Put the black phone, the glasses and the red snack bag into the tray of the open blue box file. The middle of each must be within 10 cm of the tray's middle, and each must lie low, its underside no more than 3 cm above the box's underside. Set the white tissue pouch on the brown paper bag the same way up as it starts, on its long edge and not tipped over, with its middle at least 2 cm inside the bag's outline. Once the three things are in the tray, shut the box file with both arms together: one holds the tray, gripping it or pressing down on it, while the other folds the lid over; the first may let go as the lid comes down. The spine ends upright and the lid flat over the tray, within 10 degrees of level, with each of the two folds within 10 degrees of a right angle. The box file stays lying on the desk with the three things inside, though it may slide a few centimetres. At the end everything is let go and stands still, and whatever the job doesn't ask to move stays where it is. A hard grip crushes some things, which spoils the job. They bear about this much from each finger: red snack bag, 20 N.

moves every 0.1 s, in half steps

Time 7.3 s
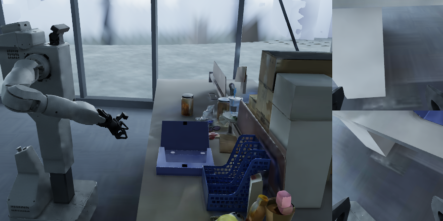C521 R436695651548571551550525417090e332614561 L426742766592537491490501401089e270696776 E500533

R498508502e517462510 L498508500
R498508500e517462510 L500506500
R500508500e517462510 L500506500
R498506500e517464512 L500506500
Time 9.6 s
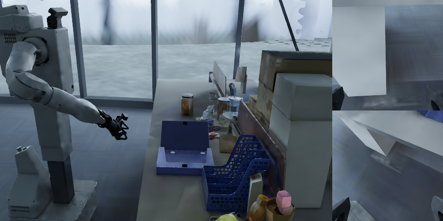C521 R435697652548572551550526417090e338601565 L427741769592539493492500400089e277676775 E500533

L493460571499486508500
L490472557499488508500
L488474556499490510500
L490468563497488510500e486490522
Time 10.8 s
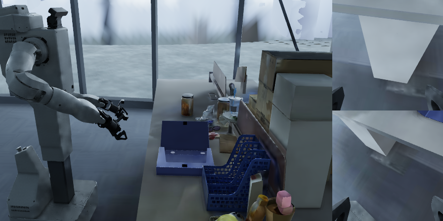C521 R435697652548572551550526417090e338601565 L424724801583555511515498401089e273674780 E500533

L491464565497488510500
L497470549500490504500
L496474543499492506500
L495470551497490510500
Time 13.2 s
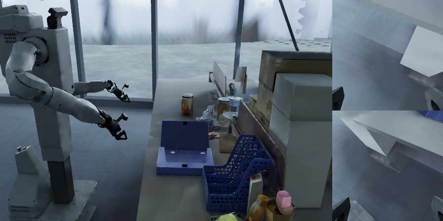C521 R435697652548572551550526417090e338601565 L421704840565571528541499409089e281674796 E500533

L495496507
L494498503
hold
hold
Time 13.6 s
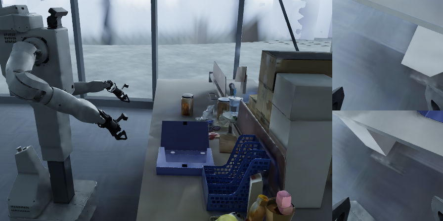C521 R435697652548572551550526417090e338601564 L421704841565571529540500409089e281674797 E500533

hold
B505498497
B510497495
B514496494
B517494494
L502496500 B518494493
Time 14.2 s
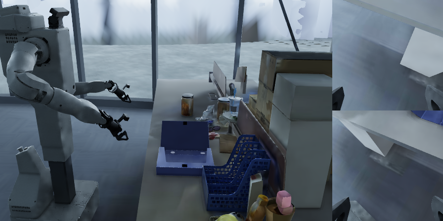C521 R438697649548572551549526417090e340601563 L424704839565571528540500408089e284674796 E500533

B519494493
B519494493
B519494493
B519493493
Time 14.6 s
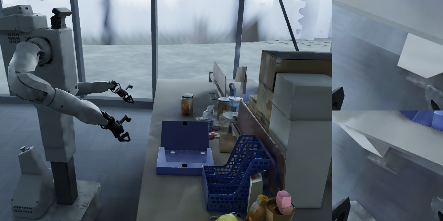C521 R441697646549572550548526416090e342601561 L431704835565571527538500408089e290674794 E500533

B519493493
B519493493
B519494493
B519494493
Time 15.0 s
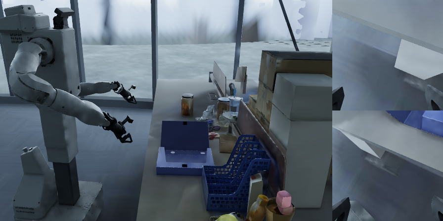C521 R445697641550572549547526415090e344601558 L437704831565571526537500407089e296674792 E500533

B519494493
B519494493
B519494493
B519494493
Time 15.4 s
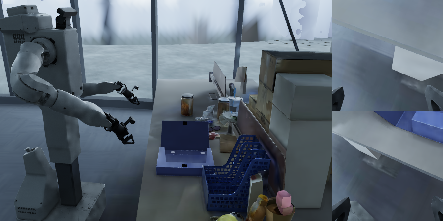C521 R449697638550572548545526415090e347601556 L443704827566571525535500406089e302674791 E500533

B519494493
B518494493
B518494493
B518493493
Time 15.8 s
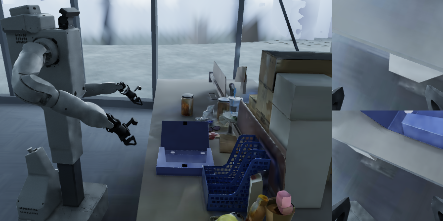C521 R452697634551572548544526414090e349601553 L450704823566571524534500406089e307674789 E500533

B519493493
B519493493
B519494493
B519494493
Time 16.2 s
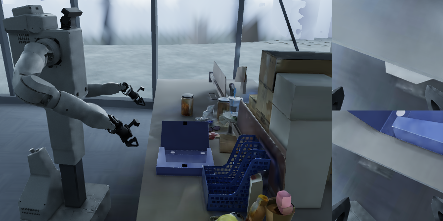C521 R455697629552572547543526413090e351601551 L456704819567571523533500405089e313674787 E500533

B519494493
B519494493
B519494493
B519494493
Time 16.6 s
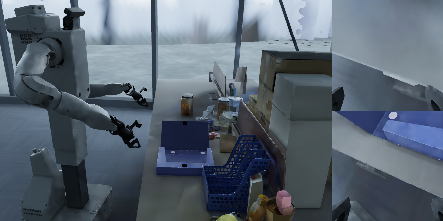C521 R459697625553572546542526413090e353601548 L462704815567571522531500405089e319674785 E500533

B519494493
B519494493
B519494493
B519494493
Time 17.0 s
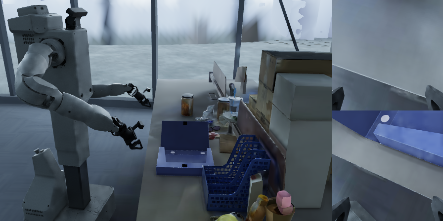C521 R462697621553572545540526412090e355601546 L468704811567571521530500405089e325674783 E500533

B519494493
B519493493
B519493493
B519493493
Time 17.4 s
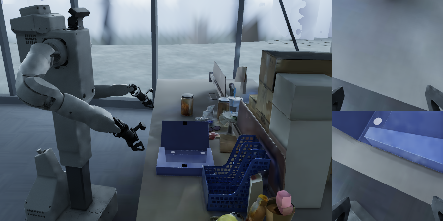C521 R465697617554572544539526412090e357601543 L474704806568571520528500404089e330674780 E500533

B519494493
B519494493
B519494493
B519494493
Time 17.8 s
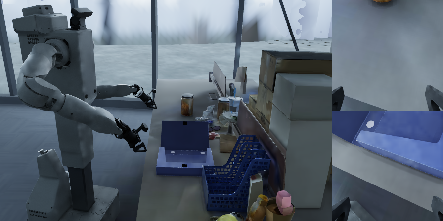C521 R468697612555572544538526411090e360601540 L480704802568571519527500404089e336674778 E500533

B519494493
B519494493
B519494494
B519494493
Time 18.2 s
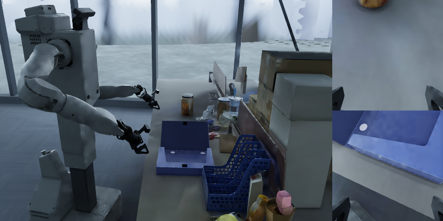C521 R472697608555572543536526410090e362601537 L486704797568571518526500403089e341674776 E500533

B519494493
B519494493
B519494493
B519494493
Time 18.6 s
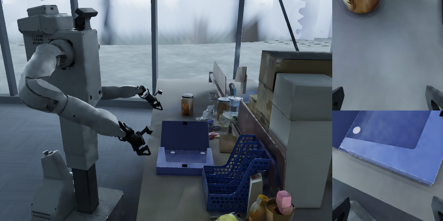C521 R475697604556572542535526410090e364601535 L492704793568571517524500403089e347674773 E500533

B519494493
B519494493
B519494493
B519493493
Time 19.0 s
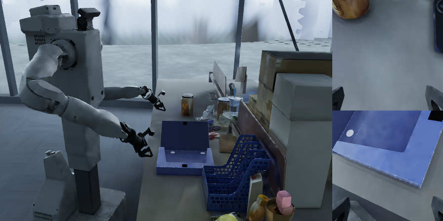C521 R478697599556572541534526409090e366601532 L498704788569571516523500403089e352674771 E500533

B519493493
B519493493
B519494493
B519494493
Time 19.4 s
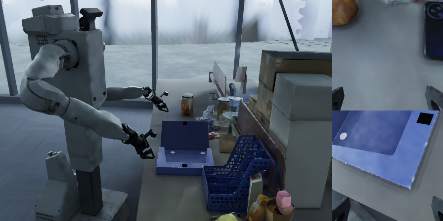C521 R480697595557572540532526409090e367601529 L503704783569571515521500402089e358674768 E500533

B519494493
B518494493
B518494493
B518494493
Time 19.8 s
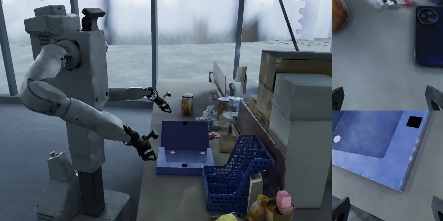C521 R483697590558572539531526408090e369601526 L509704778569571514520500402089e363674765 E500533

B519494493
B519494493
B519494493
B519494493
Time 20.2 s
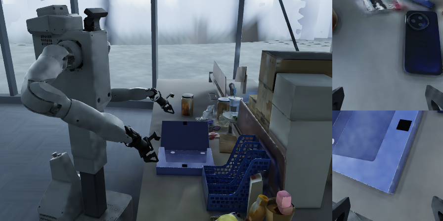C521 R486697586558572539530526408090e371601523 L514704773569571513518500402089e368674762 E500533

B519494493
B519494493
B519494493
B519494493
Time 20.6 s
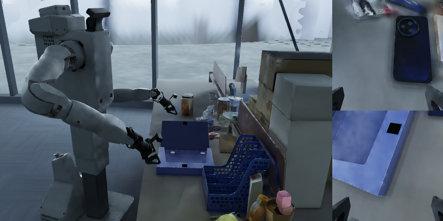C521 R489697581559572538528526408090e373601520 L520704768569571512517500401089e374674760 E500533

B519494493
B519494493
B519494494
B519494493
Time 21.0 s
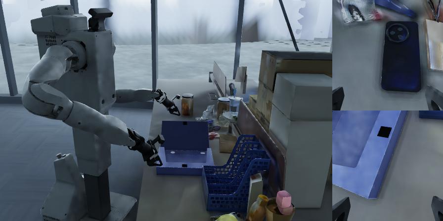C521 R491697576559572537527526407090e374601518 L525704763570571511515500401089e379674757 E500533

B519494493
B519494493
B519494493
B519494493
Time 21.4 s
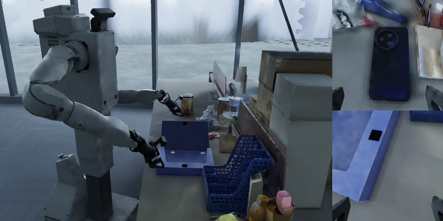C521 R494697572560572536526526407090e376601515 L531704758570571510514500401089e384674754 E500533

B515495495
B510497497
B505498499
hold
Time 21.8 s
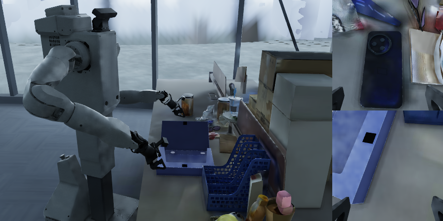C521 R495697569560572536525526407090e377601513 L533704755570571510513500401089e387674752 E502536

hold
hold
E594606
E594606
E559561
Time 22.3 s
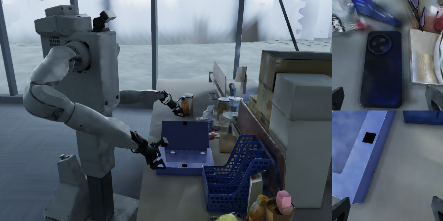C521 R495697569560572536525526407090e377601513 L533704755570571510513500401089e387674752 E517553

E512511
hold
hold
L512514501
L522528505500502500500
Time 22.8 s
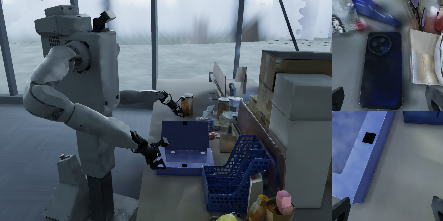C521 R495697569560572536525526407090e377601513 L534706755570571509513500401089e388673753 E519555

L533548508500504500500e530488540
L543552512502506498500e541486548
L531532512
L531532512502504500500
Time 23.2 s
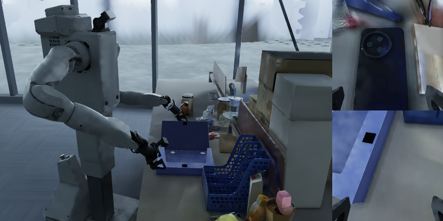C521 R495697569560572536525526407090e377601513 L540716756570571507510500400089e394672759 E519555

L539544508
L530530506e533492524
L525524509502502500500e528490526
L528524504
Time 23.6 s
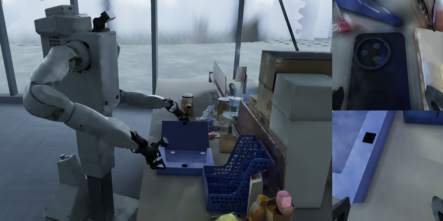C521 R495697569560572536525526407090e377601513 L546722757571570505508500400089e399672761 E519555

L521534509
L514534505
L510520499
L510512499
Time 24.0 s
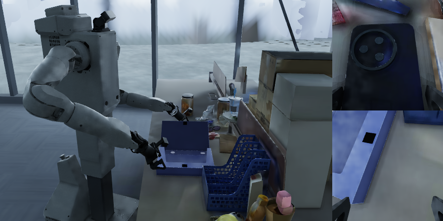C521 R495697569560572536525526407090e377601513 L547729758570571506508500400089e402672761 E519555

L506504500500502498483
L502500500500502500483e504494508
L500498500500500500491
L502496500500500500492
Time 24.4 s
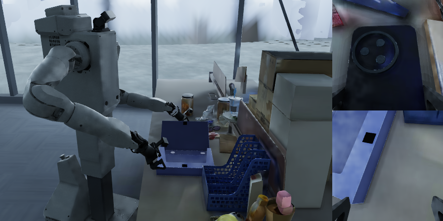C521 R495697569560572536525526407090e377601513 L548729758571571506507500400081e403672762 E519555

L502498500500500500492
L498486500
L494472500
L496454492500504500490
L503436484500508496490
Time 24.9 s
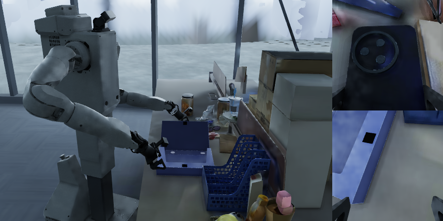C521 R495697569560572536525526407090e377601513 L547726756569572504505500400081e402671763 E519555

L517418475500514496490
L524406467500518498490e523472551
L530404464500518496490e533468556
L532402466502520496490
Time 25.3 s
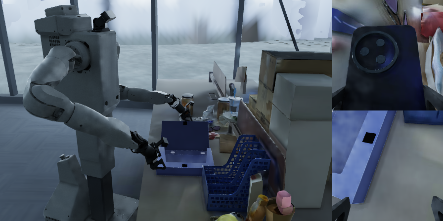C521 R495697569560572536525526407090e377601513 L550711749569572495494499400081e405667771 E519555

L525420475504516498490
L520432473502514498490
L517454483500508496490e522476531
L512474493e513482525
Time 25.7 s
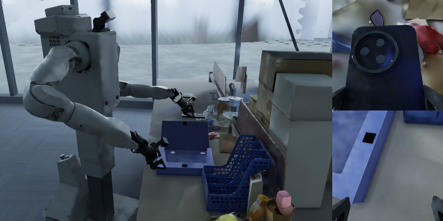C521 R495697569560572536525526407090e377601513 L552701745569572490486499401081e409664776 E519555

L506486504
L504490504
L502492500
L502492500
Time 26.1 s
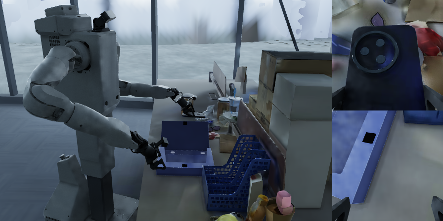C521 R495697569560572536525526407090e377601513 L553701745569572490486500401081e410663778 E519555

L502492500
L502494500
hold
hold
L495492478500506500490
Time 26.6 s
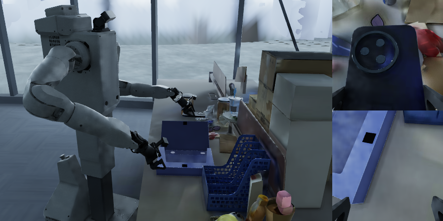C521 R495697569560572536525526407090e377601513 L553700745570571490486500401081e410662778 E519555

L487488457500512498490
L482482435500518498490e508470536
L480482427500522500490e517462545
L483482441502522502490
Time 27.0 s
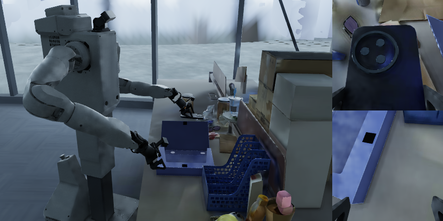C521 R495697569560572536525526407090e377601513 L549698732568571480474498404081e412659783 E519555

L487480449502518500490
L484482439502520500490
L480482425500522500490e532464534
L489486451500516500490e534462538
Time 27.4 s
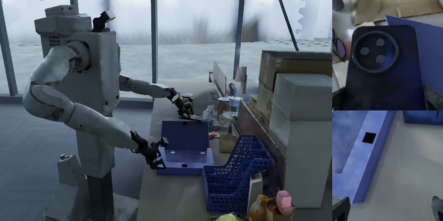C521 R495697569560572536525526407090e377601513 L545697719564571471461498408081e415655787 E519555

L494484458502516498490
L495482452504518496490
L486484429502522498490
L489488445500516500490e539470522
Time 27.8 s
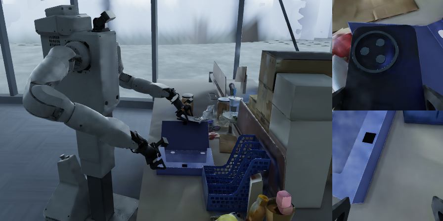C521 R495697569560572536525526407090e377601513 L541696708560571464450499413081e421651791 E519555

L491488450500516500490e546464525
L493488448502522498490
L492486432502526496490
L495488450500516498490
